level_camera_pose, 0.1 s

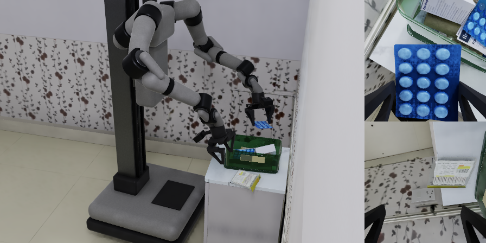R 169 946 1485, 31 95 -10, 45 -5 89, 88. L 352 960 1779, 13 88 -45, -97 1 -26, 72. Base. Camera 1091, 0 47 88, 100 0 0
R542736621531595490545495589088 L588740695513588455403501474072 B500500500

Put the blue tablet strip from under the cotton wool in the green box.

R541735622530595491544494589090 L588740695513588455403501474068
